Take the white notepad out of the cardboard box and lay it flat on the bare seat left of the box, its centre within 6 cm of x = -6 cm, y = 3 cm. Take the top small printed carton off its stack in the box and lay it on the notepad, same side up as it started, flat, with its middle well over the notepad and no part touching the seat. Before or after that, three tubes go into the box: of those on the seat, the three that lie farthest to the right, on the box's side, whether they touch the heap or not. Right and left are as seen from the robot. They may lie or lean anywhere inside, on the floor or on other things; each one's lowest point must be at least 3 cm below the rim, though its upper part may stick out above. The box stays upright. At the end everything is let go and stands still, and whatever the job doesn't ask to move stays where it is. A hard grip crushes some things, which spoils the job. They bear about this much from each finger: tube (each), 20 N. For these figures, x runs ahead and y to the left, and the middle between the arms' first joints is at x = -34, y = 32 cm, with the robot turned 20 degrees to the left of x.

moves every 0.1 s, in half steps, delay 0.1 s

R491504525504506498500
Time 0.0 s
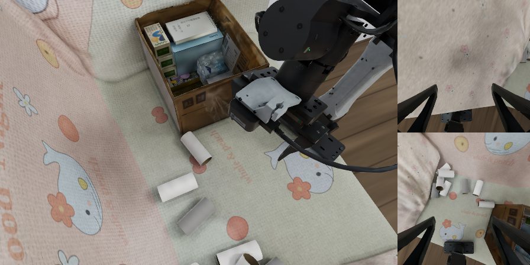C563 R525592296468588466433504574099 L627593186465588468434501575098

R483510553508510498500
R471518596515518494500
R466528626522520490500
R467536644527522487500
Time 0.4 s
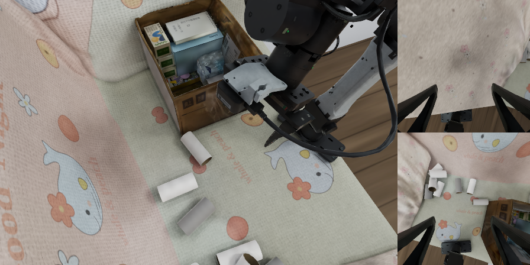C563 R520593306464589472440501580099 L627593186465588468434501575098

R467538648530520484500
R470538649530518484500
R469536652527516483500
R468530650525512484500
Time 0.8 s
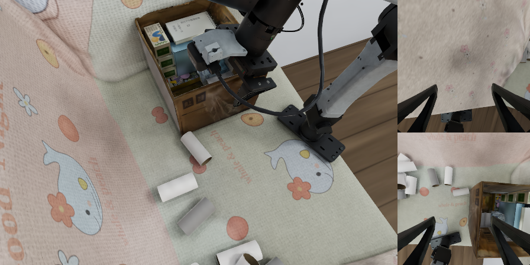C563 R512599331467594489455495589099 L627593186465588468434501575098

R465524649525508487500
R464524646522504486500
R462526646520502487500
R457526647517498486495
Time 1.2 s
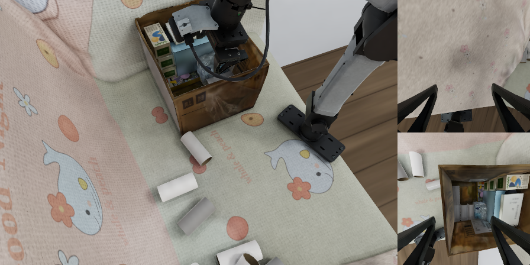C563 R505605356475597502463489592099 L627593186465588468434501575098

R456528648516496484495
R454526641515494485493
R462528635515494485495
R479522603511492487500
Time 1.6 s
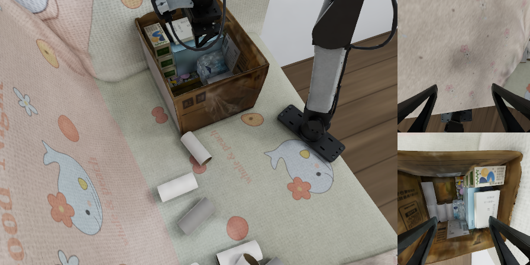C563 R495610381480598510465484592091 L627593186465588468434501575098

R493518575509494488500
R508508535503494489500
R511502512501494490500
R516500500500496491500
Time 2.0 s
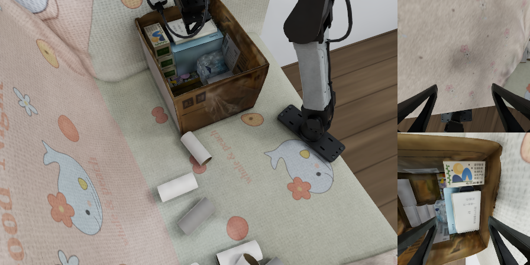C563 R491613393482597515463479591090 L627593186465588468434501575098

R517502498498498492500
R515504499498500492500
R515504499498500492500
R513504499496500493500
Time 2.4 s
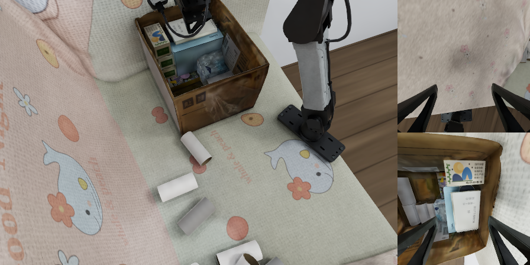C563 R492613393483597515462479590090 L627593186465588468434501575098

R509504500
R504504500
hold
hold
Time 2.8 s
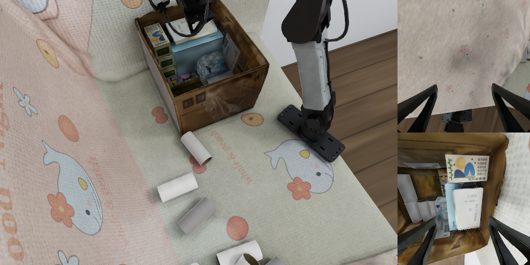C563 R493613393486598514462481590090 L627593186465588468434501575098

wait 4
R504524507497498495500
R512548514492496490500
R514572517490496485500
R516588516489496483500
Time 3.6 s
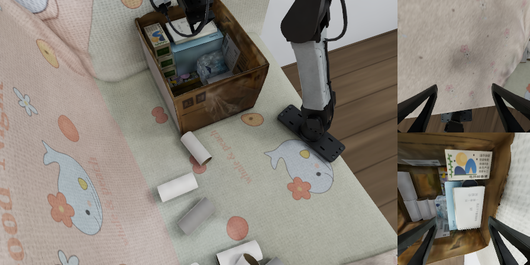C563 R496617394491599511460486591090 L627593186465588468434501575098

R503580510492496490500
R493564504497496499500
R492538493500496504500
R495516482502498508500
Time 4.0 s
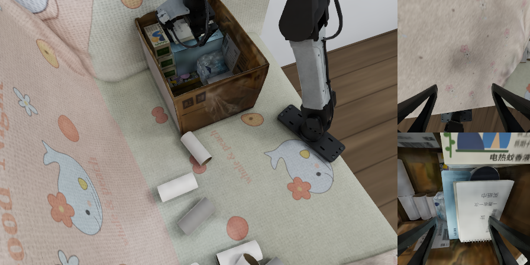C563 R498628395498600507459492591090 L627593186465588468434501575098

R504514466499498507500
R508512457
R515512448
R518512442
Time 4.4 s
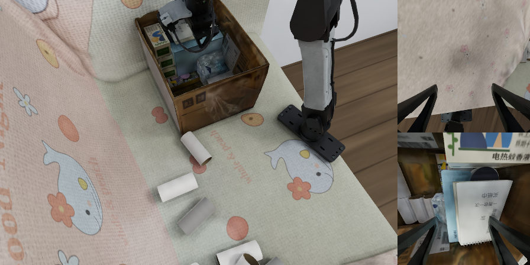C563 R499628394493599511459488590090 L627593186465588468434501575098

R518510445494500497500
R514510451494500497500
R511498462494500497500
R510486465492500498500
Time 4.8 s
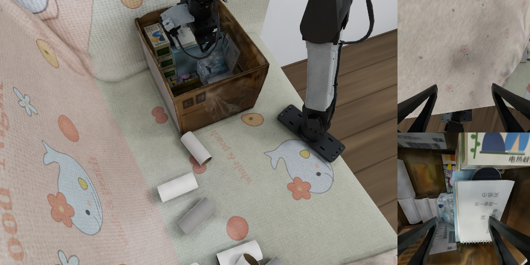C563 R500628390493599512459486590090 L627593186465588468434501575098

R500472488492500498500
R491460509492500498500
R480470534494500501500
R487494543492498498500
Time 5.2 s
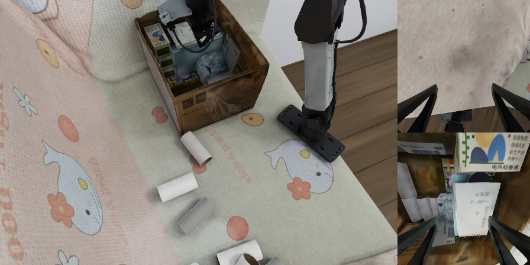C563 R497623392492599512459485590090 L627593186465588468434501575098

R504508528490500494500
R507508505490498494500
R506502485492496498500
R504498482493496499500
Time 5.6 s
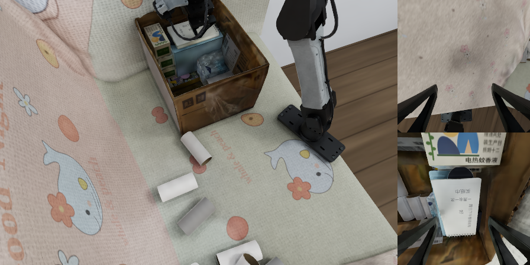C563 R497624399494599511460488591090 L627593186465588468434501575098

R500498484494496501500
R499496485494496501500
R498496488
R498496492
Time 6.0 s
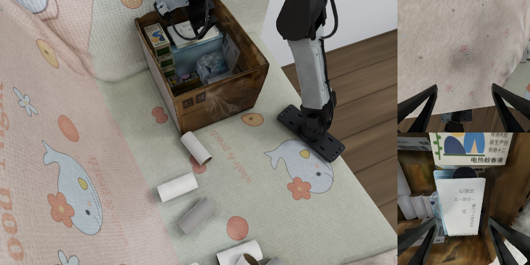C563 R497623398494599509459490590090 L627593186465588468434501575098

R500498496
hold
hold
hold
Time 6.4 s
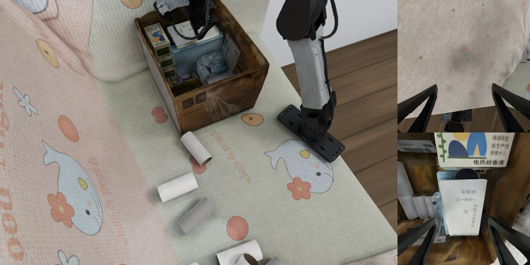C563 R497623397494600507458491590090 L627593186465588468434501575098

R493514499
R486528499
R487538501
R487546501
R486532503
R482516505503500505500
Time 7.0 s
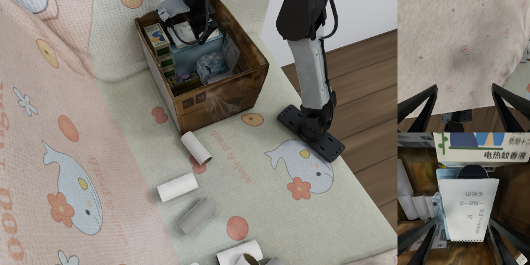C563 R498628396498600505458495591089 L627593186465588468434501575098

R482502505506500506500
R484502504506500506500
R484502504506500506500
R484502504506500506500
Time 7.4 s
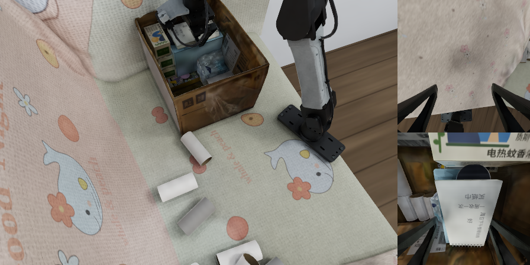C563 R497629396497600505458494591089 L627593186465588468434501575098

R488502502
R494502501
hold
hold
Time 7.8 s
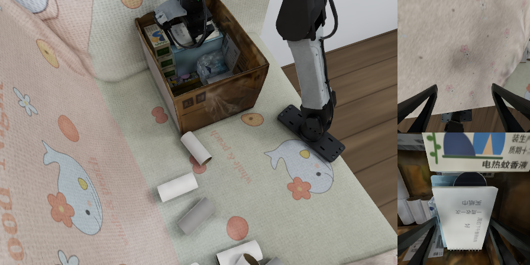C563 R495630396495600506457492590089 L627593186465588468434501575098

R501494502
R502494504
R502494504
R502494504
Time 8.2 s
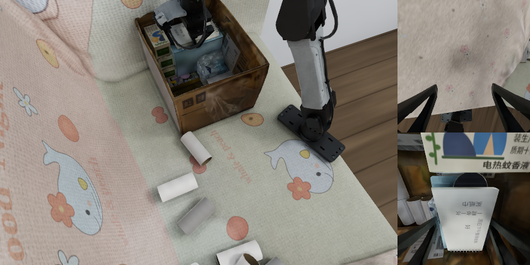C563 R495630396495600506458492590089 L627593186465588468434501575098

R502494504
R504494503
R501494502
R503494501501502502495
R503496501500502500495
R503496501500500500492
R503498501500500500492
R502498499499500498492
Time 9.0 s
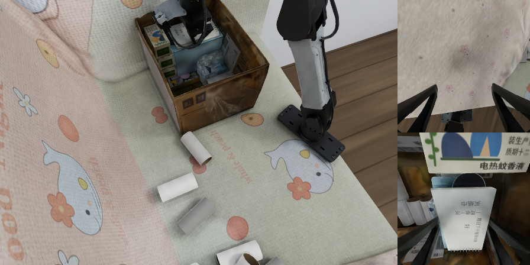C563 R495630397494600507458491590080 L627593186465588468434501575098

R502498499499500498492
R502498499499500498492
R500498500500500500492
R500498500500500500492
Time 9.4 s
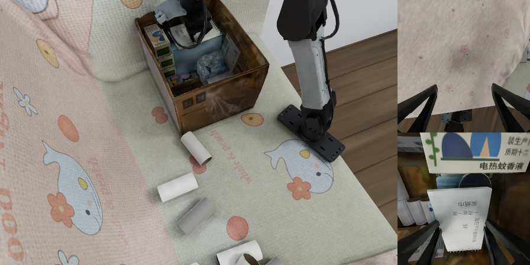C563 R495630397494600507458491590071 L627593186465588468434501575098

R500498500500500500495
R500498500500500500495
R500498500500500500506
hold
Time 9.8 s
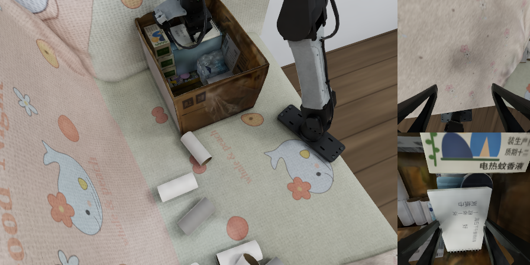C563 R495630397494600507458491590071 L627593186465588468434501575098

hold
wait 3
R502476492499500503500
R503452485499500507500
R514424463501500513500
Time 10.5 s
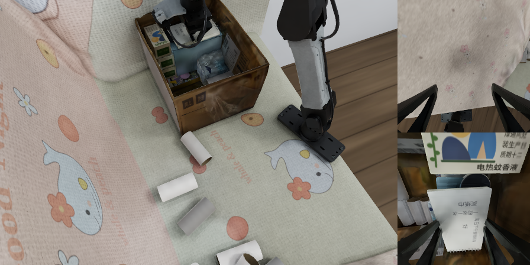C563 R495628397493599508458490590071 L627593186465588468434501575098

R529408441501500515500
R552404403500498516500
R569412376496498514500
R582448355489498508500
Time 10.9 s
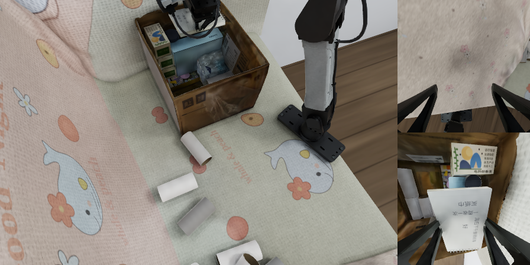C563 R501610387482598513460480589071 L627593186465588468434501575098

R580474351483500507500
R579500349477502504500
R575512349472502504500
R573518350472502504500
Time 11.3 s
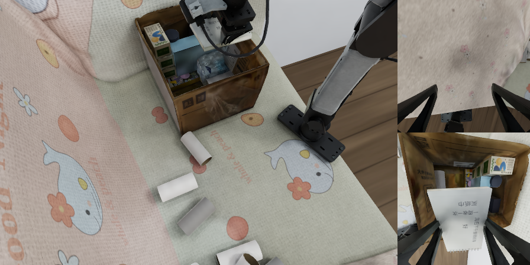C563 R513604366477597509459482589071 L627593186465588468434501575098

R575518349472504504500
R575516349471504502500
R577516350470506503500
R577528353471510498500
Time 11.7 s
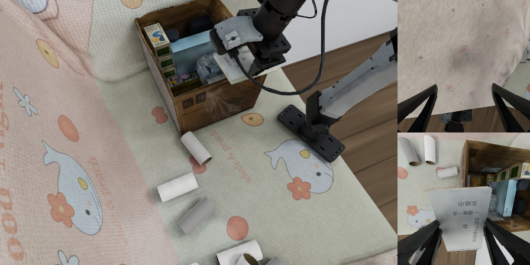C563 R526603342472596499456488589071 L627593186465588468434501575098

R577540357472512495500
R560584389482516485500
R540622423492520477500
R508654464503522473500
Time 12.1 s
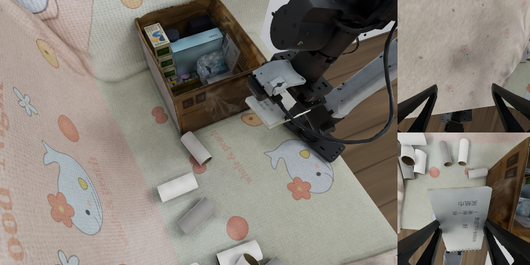C563 R541610320477596487451500587071 L627593186465588468434501575098

R481662486508520477500
R469664497510514481500
R467668498513508482500
R467656498508504486500
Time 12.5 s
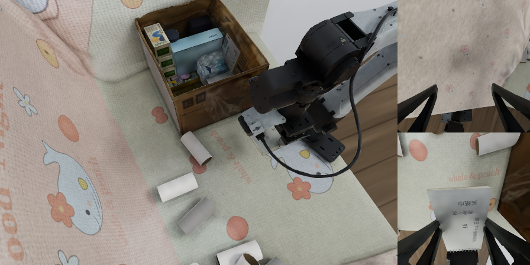C563 R544635318495600494458503591071 L627593186465588468434501575098

R468644499507502492500
R469620501
R471604502
R479578503499500507500
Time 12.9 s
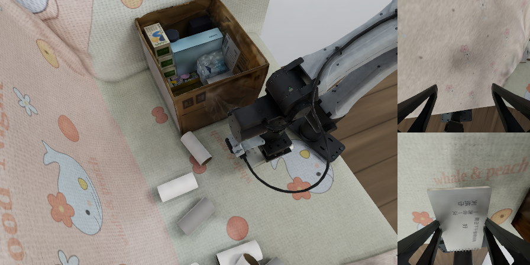C563 R542656318503600498460503592071 L627593186465588468434501575098

R483562502499498507500
R488544502
R496534505
R501526506
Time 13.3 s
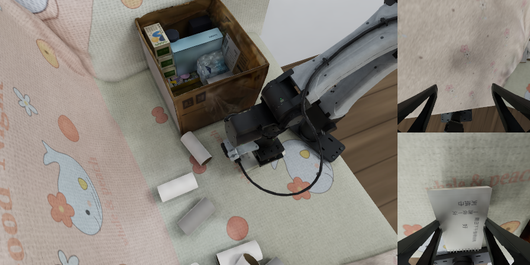C563 R539662318499600497461503592071 L627593186465588468434501575098

R508526510
R510526510504496495500
R510526510504496495500
R508520510504498495500
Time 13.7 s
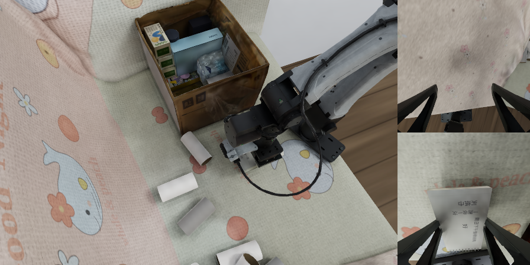C563 R539663318499600497461503592071 L627593186465588468434501575098

R503510505
R499504503
hold
hold
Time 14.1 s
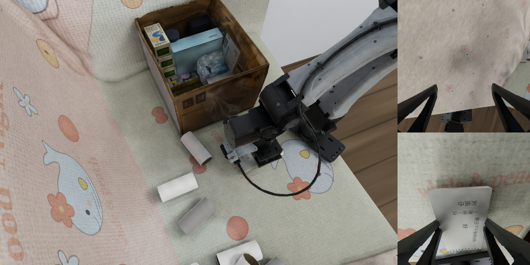C563 R539665319500600498460502592071 L627593186465588468434501575098

hold
hold
hold
R503500501499500498514
R502500499499500498513
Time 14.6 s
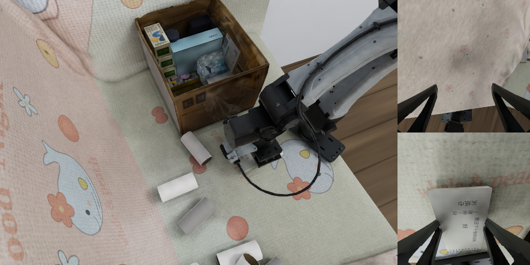C563 R539665319500600498460502592073 L627593186465588468434501575098

R502500499499500498508
hold
hold
hold
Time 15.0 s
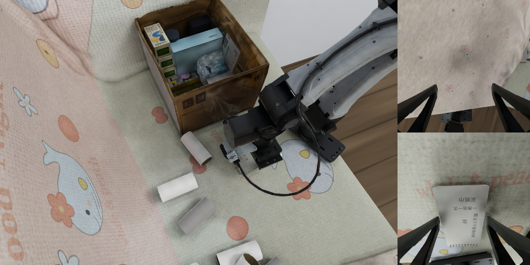C563 R539665319500600498460502592083 L627593186465588468434501575098

R504472498
R504444498
R501392497497504506500
R496348493493506516500
R504324495489512522495
R518324499487516518495
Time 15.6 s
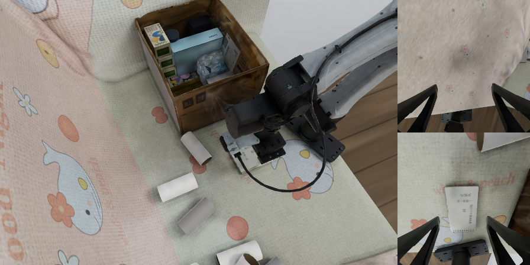C563 R536650318493600495460501592082 L627593186465588468434501575098

R528330505488520516492
R530334504487522514494
R507348526488534511492
R484362550488548511495
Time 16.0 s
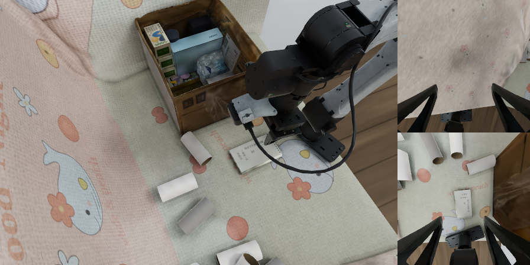C563 R535622318478597490467503594072 L627593186465588468434501575098

R450410584490562503495
R430454600490568494500
R415484606490570490495
R404490603490568494500
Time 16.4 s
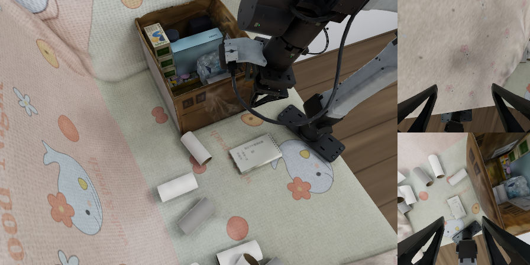C563 R524609336475597497507505600065 L627593186465588468434501575098

R396490601491568500500
R390480604493570508500
R383480607496572514500
R377486613500574516500
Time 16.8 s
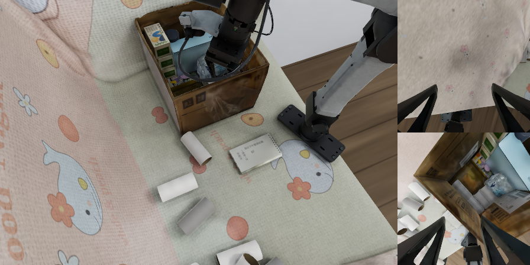C563 R511611352480598501537507593063 L627593186465588468434501575098

R377490617502576520495
R376492623507578521495
R379492621511578524500
R385494618512576526500
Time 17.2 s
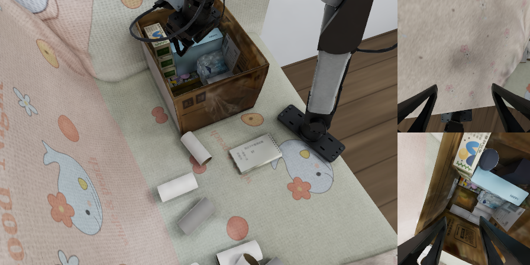C563 R493613370479597508567509573059 L627593186465588468434501575098

R409494596513564523500
R430490577511552519500
R458486548509534516500
R477482529507522512500
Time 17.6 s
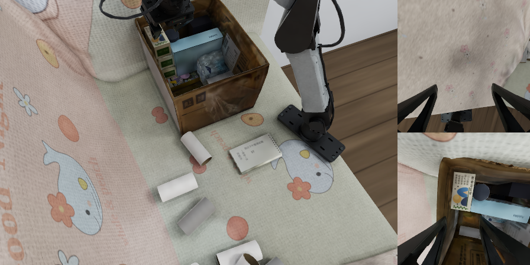C563 R480615383475595518584512553059 L627593186465588468434501575098

R494486515506514506500
R493484513506510506500
R493484513506508506500
R492486511506508506500
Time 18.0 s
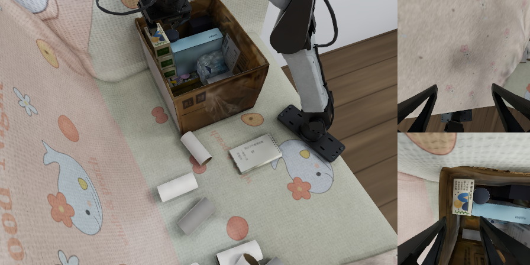C563 R479614385475595520586513549059 L627593186465588468434501575098

R494492510505506504500
R497496506
R496498505
R495498503
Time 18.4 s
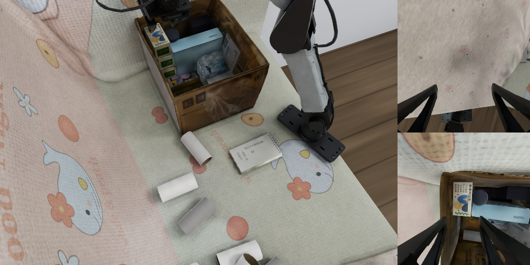C563 R479613385474594522588513546059 L627593186465588468434501575098

R494498501
R494498501
R494498501
R494498501
R496498500
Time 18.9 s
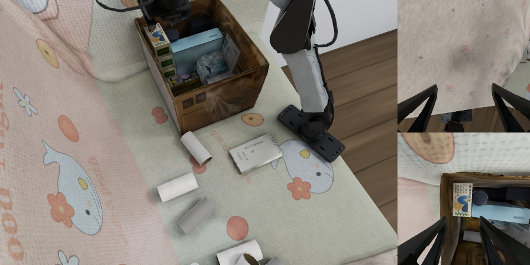C563 R479613386474594523588513546059 L627593186465588468434501575098

hold
hold
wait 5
R492518502
R484538504501500497500
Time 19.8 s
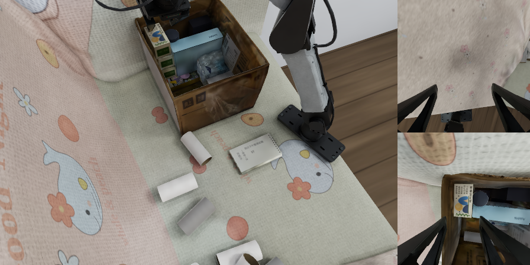C563 R478613386473593523588514546059 L627593186465588468434501575098

R482556505
R485570506501502493500
R491566505501502493500
R495552503
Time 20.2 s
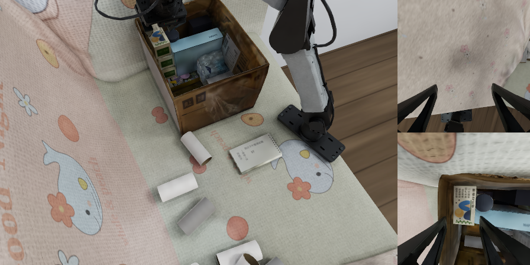C563 R476619387474594523588513546059 L627593186465588468434501575098

R501542502503504494500
R508534502504504491500
R507518501503504494500
R508518498502504495500
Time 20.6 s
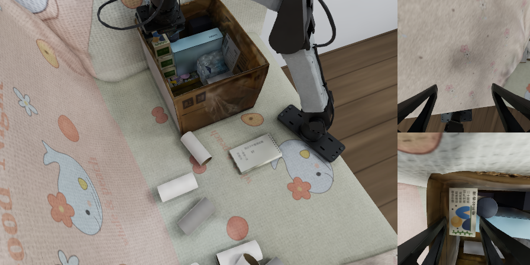C563 R476624389476594525589510545059 L627593186465588468434501575098

R509518495499502494500
R510520492499502494500
R510518492499502494500
R510518492499502494500
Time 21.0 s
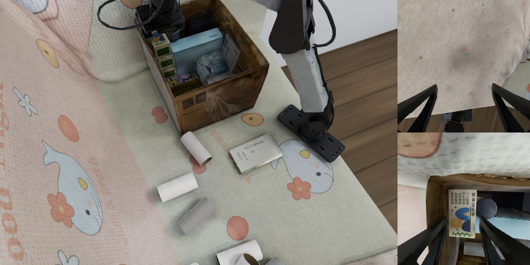C563 R476624389477594526589510544059 L627593186465588468434501575098

R507512492
R503504494
R502500495
R501498497
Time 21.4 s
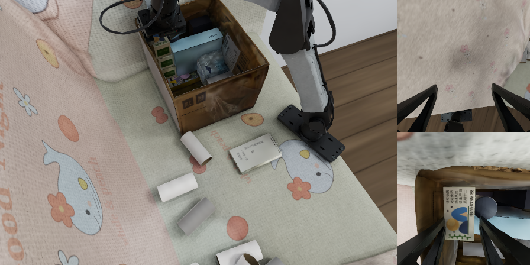C563 R477627389479594526590508543059 L627593186465588468434501575098

R500498496
R500498496
R500498496
R500498496
R500498496
R500496496
R500496496
R498496496
R498496496498498501495
R499496498498498501495
R500496500498498501493
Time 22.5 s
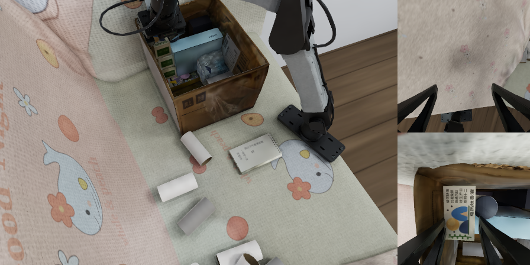C563 R477627388480594526590507544055 L627593186465588468434501575098

R501496502498500501493
R502496504500500500493
R505496504500500500493
R505496504500500500493
